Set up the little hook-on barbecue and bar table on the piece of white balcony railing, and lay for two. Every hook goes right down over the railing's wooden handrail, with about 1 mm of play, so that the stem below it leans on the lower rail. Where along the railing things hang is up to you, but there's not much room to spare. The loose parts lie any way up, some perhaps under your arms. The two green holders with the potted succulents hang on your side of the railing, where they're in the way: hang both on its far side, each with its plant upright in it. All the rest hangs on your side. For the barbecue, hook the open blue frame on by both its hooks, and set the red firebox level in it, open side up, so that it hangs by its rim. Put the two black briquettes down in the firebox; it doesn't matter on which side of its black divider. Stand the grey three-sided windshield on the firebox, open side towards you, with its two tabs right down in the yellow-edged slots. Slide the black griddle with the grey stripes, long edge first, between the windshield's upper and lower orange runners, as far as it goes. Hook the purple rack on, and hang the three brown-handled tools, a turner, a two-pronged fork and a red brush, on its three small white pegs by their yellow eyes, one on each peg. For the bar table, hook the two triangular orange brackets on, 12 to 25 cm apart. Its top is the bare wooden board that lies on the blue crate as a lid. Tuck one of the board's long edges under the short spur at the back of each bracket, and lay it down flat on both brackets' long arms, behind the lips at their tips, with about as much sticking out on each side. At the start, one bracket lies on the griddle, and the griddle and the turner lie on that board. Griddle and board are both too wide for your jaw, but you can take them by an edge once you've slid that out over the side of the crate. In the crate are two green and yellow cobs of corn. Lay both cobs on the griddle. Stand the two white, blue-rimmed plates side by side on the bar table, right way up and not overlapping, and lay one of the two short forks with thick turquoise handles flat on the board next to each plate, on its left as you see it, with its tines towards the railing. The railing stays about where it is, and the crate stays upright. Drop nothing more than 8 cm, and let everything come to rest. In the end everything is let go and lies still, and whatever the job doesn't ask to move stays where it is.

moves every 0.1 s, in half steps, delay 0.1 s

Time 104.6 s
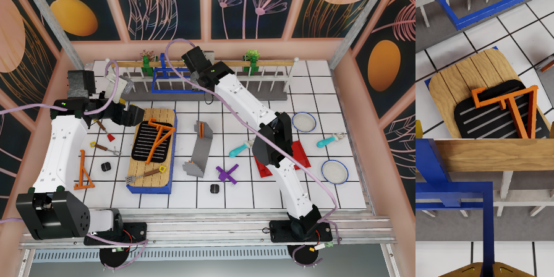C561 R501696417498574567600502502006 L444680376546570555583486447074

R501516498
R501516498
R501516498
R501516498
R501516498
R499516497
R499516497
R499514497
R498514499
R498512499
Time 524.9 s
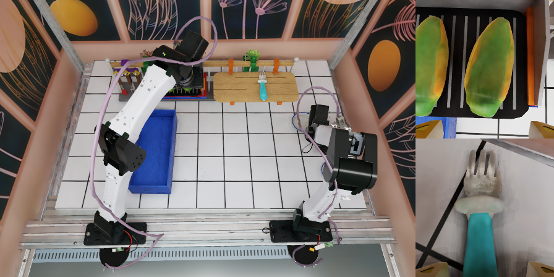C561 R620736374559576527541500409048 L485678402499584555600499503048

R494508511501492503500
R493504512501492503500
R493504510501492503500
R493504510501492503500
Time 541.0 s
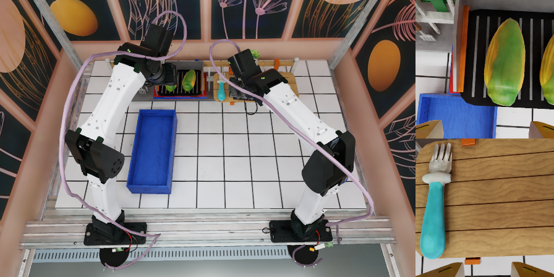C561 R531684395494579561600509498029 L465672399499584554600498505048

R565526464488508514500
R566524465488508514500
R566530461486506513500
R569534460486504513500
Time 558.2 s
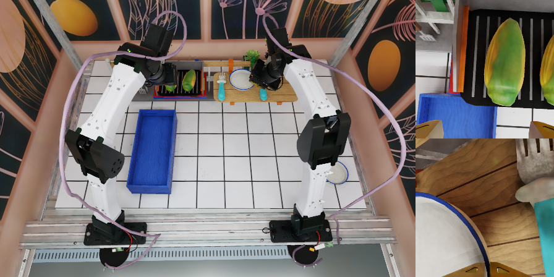C561 R544692409471588538586541470003 L465672399499584554600498505048

R502528496
R501526498
R502532496498500495499
R501534494497500494499
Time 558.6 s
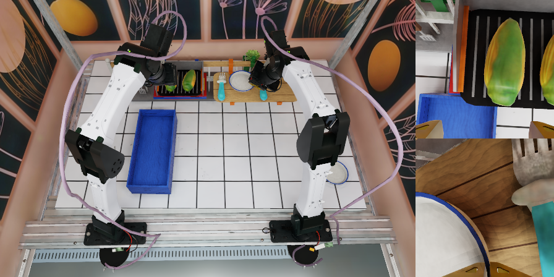C561 R544694410472588538586540470003 L465672399499584554600498505048

R501526494
R500518496
R502516496
R503516495
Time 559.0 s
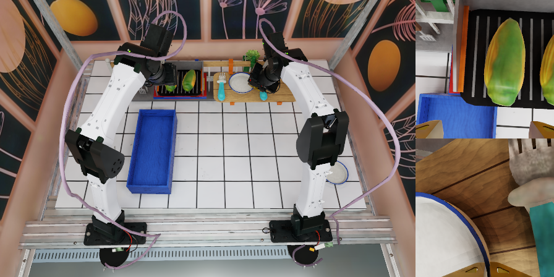C561 R544696409474589537587539469003 L465672399499584554600498505048

R503518495
R503516495
R500508496
hold
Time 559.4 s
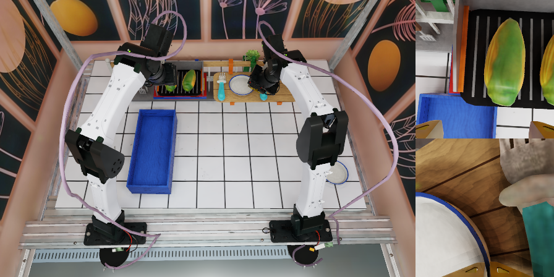C561 R544698409475590536587537469003 L465672399499584554600498505048

hold
hold
R501498498500500500514
R501496498500500500508
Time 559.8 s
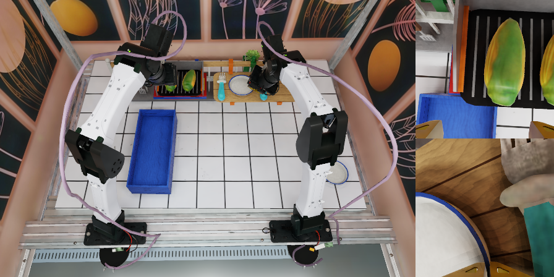C561 R544699409475590536587537469004 L465672399499584554600498505048

R501496498500500500505
R501496498
hold
hold
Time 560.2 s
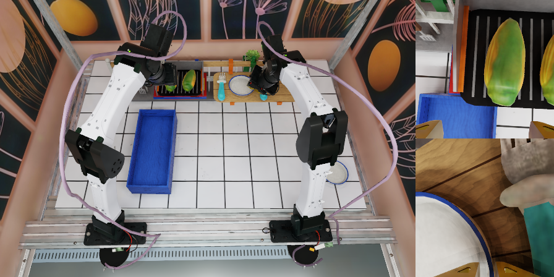C561 R544699409475590536587537469010 L465672399499584554600498505048

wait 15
R504488493
R508476486497500501500
R512456482
R517432482504500502500
R522420480505502503500
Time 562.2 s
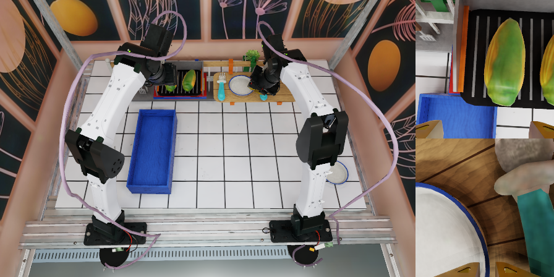C561 R545697407475591534588536468010 L465672399499584554600498505048

R527418476505502503500
R530426473504502500500
R535438473502502496500
R548474458495502488500
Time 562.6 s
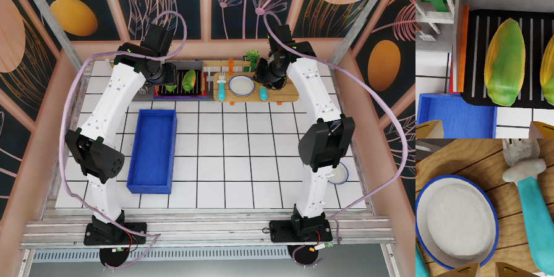C561 R547685405475589537587538468010 L465672399499584554600498505048

R559504445488504480500
R551514455489504483500
R559526450487504477518
R567530447488504476518
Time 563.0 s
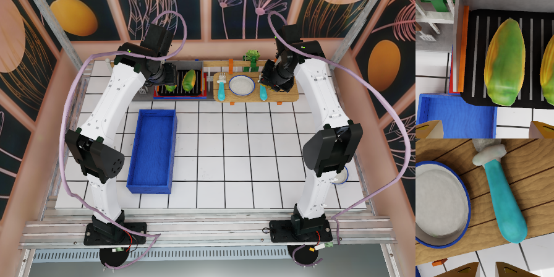C561 R552683398481592535589531466014 L465672399499584554600498505048

R570532442487506473510
R573528439488506471500
R574526438490506472500
R576534434487506470500
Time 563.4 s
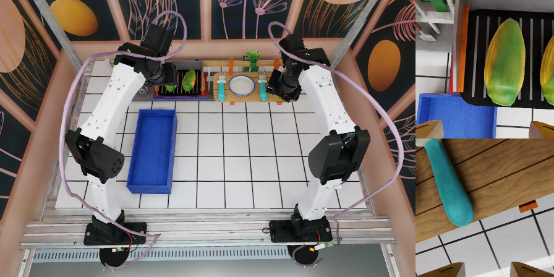C561 R561687390492595531591519463028 L465672399499584554600498505048

R581536434487508468500
R581538437490508468500
R575538445491506470500
R575540454495506470500
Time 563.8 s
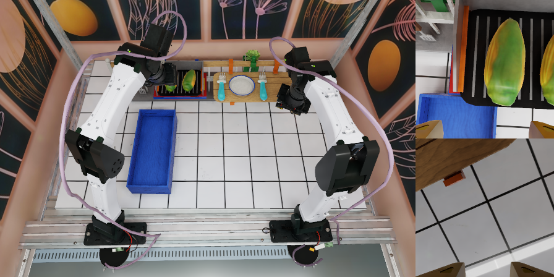C561 R569691380505597525592506460028 L465672399499584554600498505048

R574542463500506470500
R569542469501506473500
R566542470500506475500
R566544470501506473500
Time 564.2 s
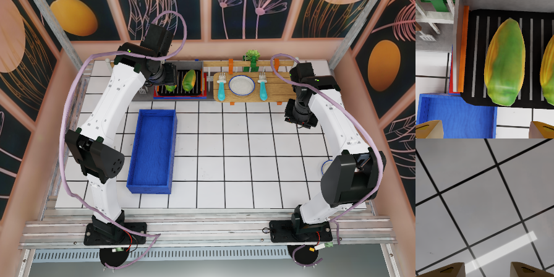C561 R580698370519596520590491458028 L465672399499584554600498505048

R567552463496506473500
R567554459495506472500
R568552462495506472500
R567552459495506470500
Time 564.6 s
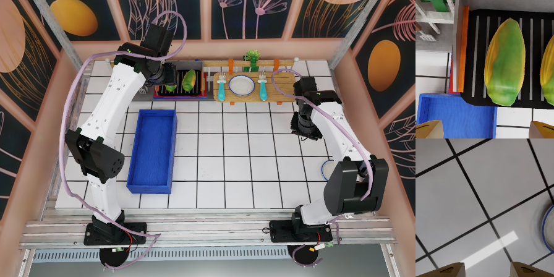C561 R587704363528595516588481456028 L465672399499584554600498505048

R566552458495506472500
R560548460495506475500
R555542466496506478500
R546534473497504480500
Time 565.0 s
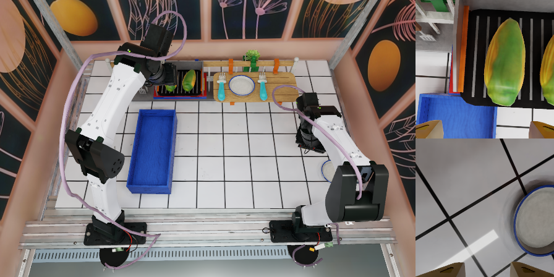C561 R596714354540591510584468456028 L465672399499584554600498505048

R537528477495502484500
R527526478496502486500
R523524478494502490500
R520522479494502490500
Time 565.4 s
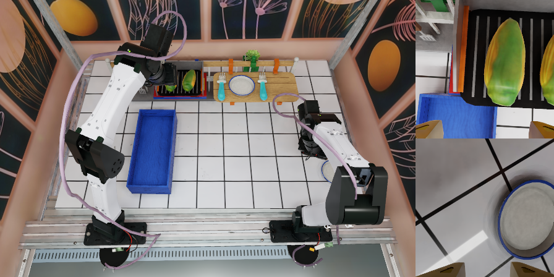C561 R599717351544589508582463456028 L465672399499584554600498505048

R519520481493502492500
R518520480493502492500
R519520478493502492500
R517520477492502494500
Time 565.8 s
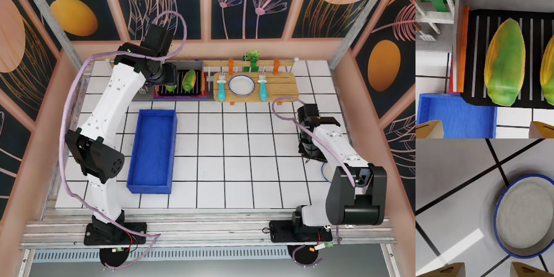C561 R600720349546589506581461457028 L465672399499584554600498505048

R517516482495502493500
R515512485497502494500
R515510490497502494500
R515508490497504494500
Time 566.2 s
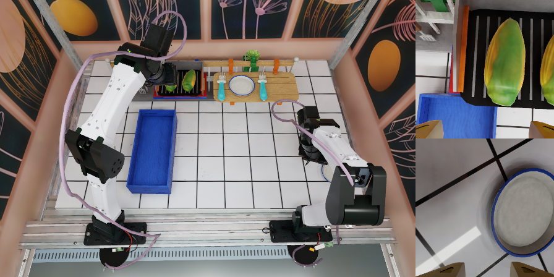C561 R601721347546589504581460458028 L465672399499584554600498505048

R513508489497504494500
R513508489497504494500
R510508490
R508506493
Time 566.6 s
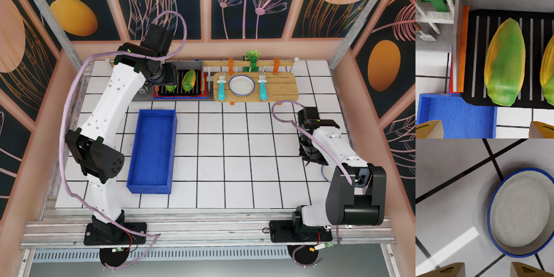C561 R602721347548588503580458458028 L465672399499584554600498505048

R504504497
hold
hold
hold
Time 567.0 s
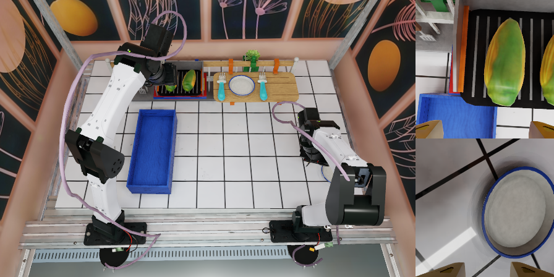C561 R603722346549587503579457457028 L465672399499584554600498505048

R505518507
R511536513499498502500
R519550515
R521552516
R519542519
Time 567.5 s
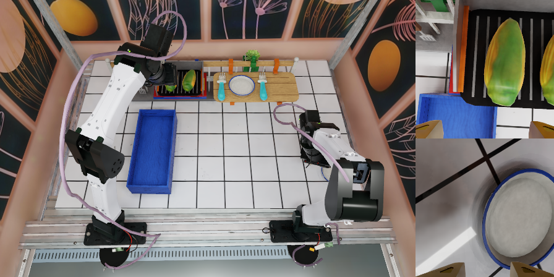C561 R605727346549587501579456456028 L465672399499584554600498505048

R515534519504496502500
R510528515504496502500
R506526510
R504524509
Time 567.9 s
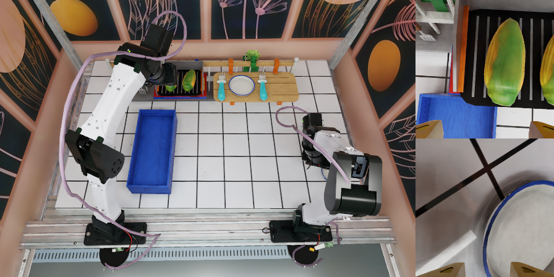C561 R608732347549587502578456456028 L465672399499584554600498505048

R505524507
R502518505
R504516502
R504516500
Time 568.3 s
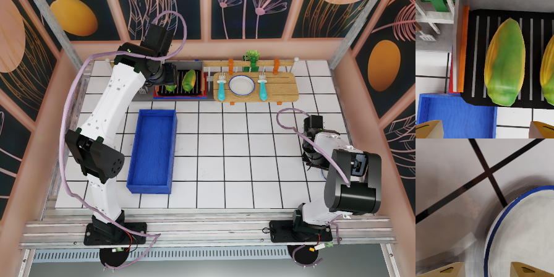C561 R609734348550587503578457456028 L465672399499584554600498505048

R504514497
R500512500
R497508505
R497506505
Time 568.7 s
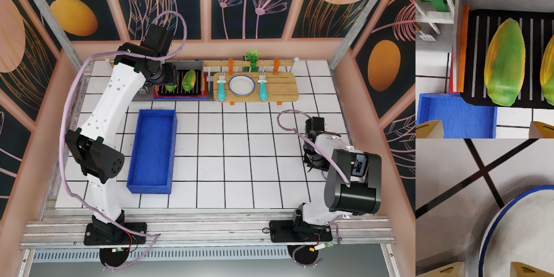C561 R610735347550587502578456456028 L465672399499584554600498505048

R495506504
R496506503
R495506502
R495506502
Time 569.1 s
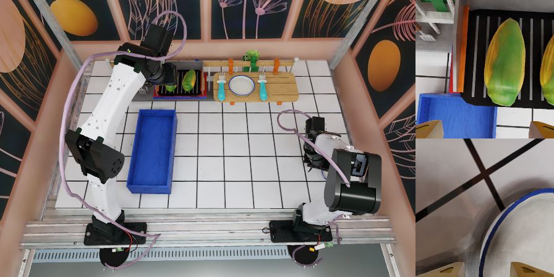C561 R610735347550587503579456456028 L465672399499584554600498505048

R495504502
R496504503
R496502503
R496502503
R497502501499502502473
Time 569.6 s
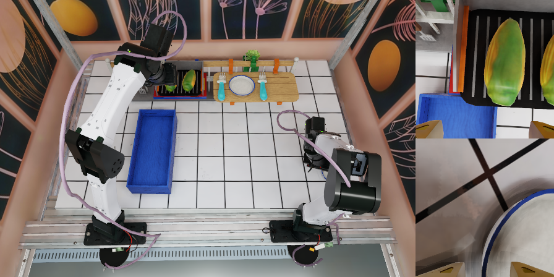C561 R610736347549587503579456457028 L465672399499584554600498505048

R497502501499502502473
R499500502500502500490
hold
hold
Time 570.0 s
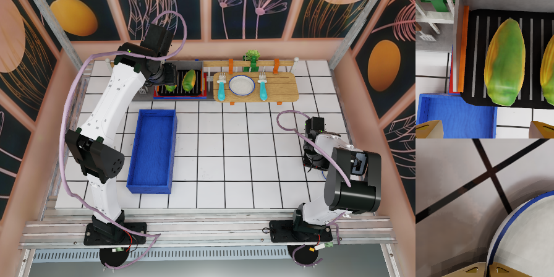C561 R610736347549587502579457457003 L465672399499584554600498505048

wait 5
R499480502
R500462500
R494442506499496502499
R490424510499492502499
R481404519500482500499
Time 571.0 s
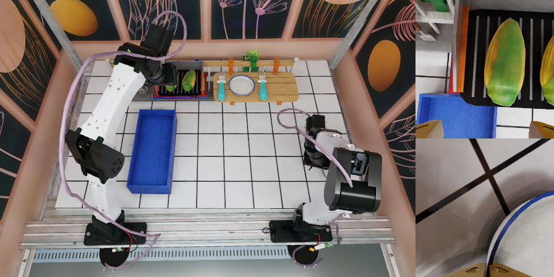C561 R610733348548588502580457458003 L465672399499584554600498505048

R471394525500472500499
R459388535497458501499
R451386540496452500499
R445390543493446501499
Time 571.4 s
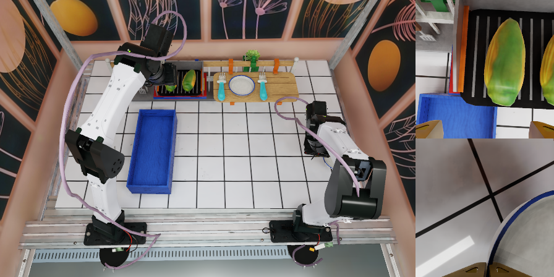C561 R606719355546588510585459467003 L465672399499584554600498505048

R440394545491444500499
R438404544491444500499
R437414546489444499499
R434424546488442498499
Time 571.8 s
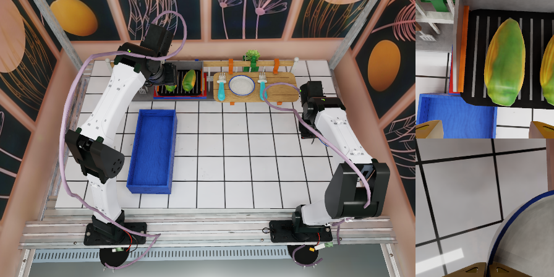C561 R597703366542588522591460490003 L465672399499584554600498505048

R432426550489442499499
R430426555494442499499
R428428559496442498499
R430442558496444498499
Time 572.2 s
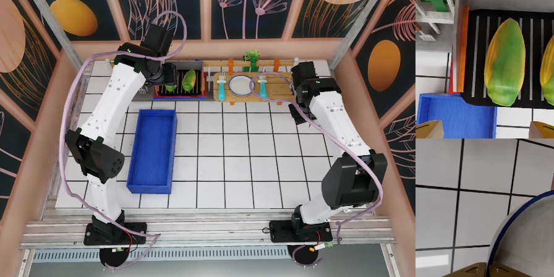C561 R587692377534589531590460516003 L465672399499584554600498505048

R433452557496448498499
R445464548496456498499
R444468549499458497499
R440470552501456498499
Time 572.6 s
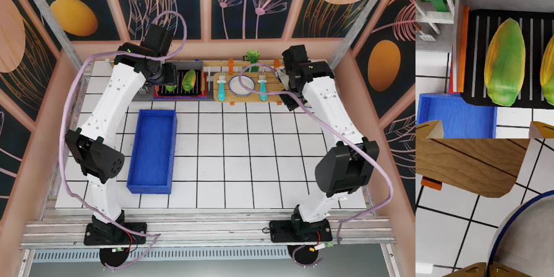C561 R578686387527589537584460536003 L465672399499584554600498505048

R442470548503460499499
R440474556507460499499
R440476561512462499499
R443478560513466500499
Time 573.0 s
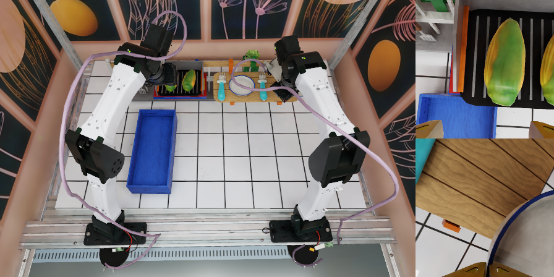C561 R571684395521589541578460548003 L465672399499584554600498505048

R448484563517472502499
R454488561519478503499
R462488554519482503499
R474492540514488503499
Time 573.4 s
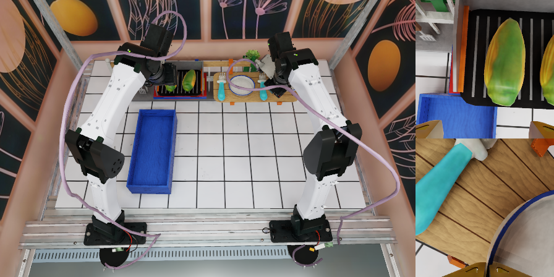C561 R565687402516589544571459558003 L465672399499584554600498505048

R483492527512492502499
R490494519511494501499
R492500514508496502499
R494506511504496500499
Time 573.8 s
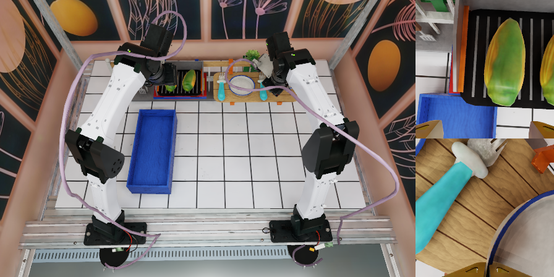C561 R564688405514588546570458558003 L465672399499584554600498505048

R498510508
R500510509503498499499
R501512507
R500504509
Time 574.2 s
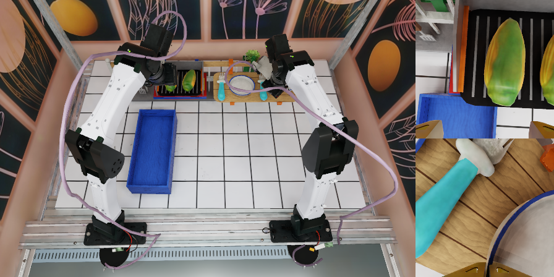C561 R564690404515588544569459559003 L465672399499584554600498505048

R500502509
R497498510506496501499
R496494512506496501499
R495494509506496501499
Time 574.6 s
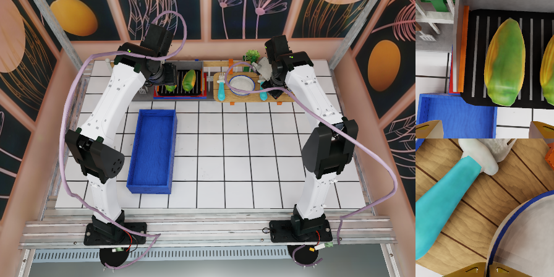C561 R564691404515589544569459560003 L465672399499584554600498505048

R495494509506496501499
R495494509
R497494505
R498492504
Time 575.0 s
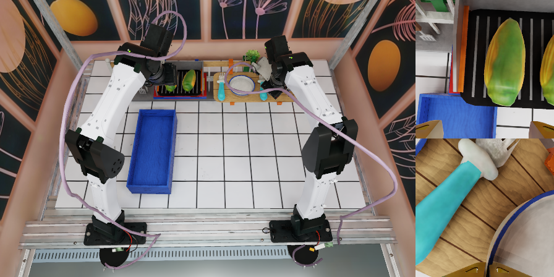C561 R564692405514588545568458560003 L465672399499584554600498505048

R500494500
R501494498
R501494498
R501494498
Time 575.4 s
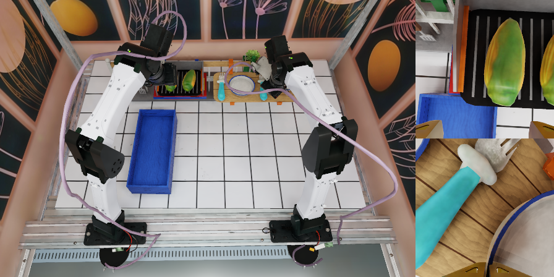C561 R563691406514588546568458560003 L465672399499584554600498505048

R501494498
R501494498
R501494498
R501494498
R501494498
R501494498
R501494498
R501494498
R501494498
R501494498
R501496498
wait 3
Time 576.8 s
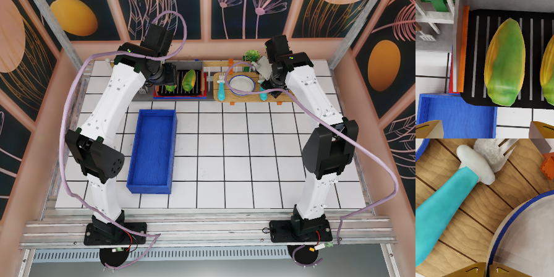C561 R563691406514588546568458560003 L465672399499584554600498505048

hold
R500504500
R500508500
R500518500497500501499
R500526500
R498524504
R499522506497500501499
R500518509
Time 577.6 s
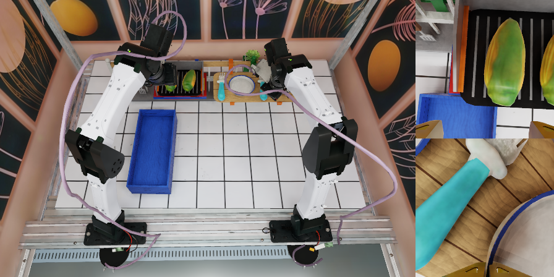C561 R564694404514589544568459561003 L465672399499584554600498505048

R499522511
R500522509
R498526508497500501499
R498528508
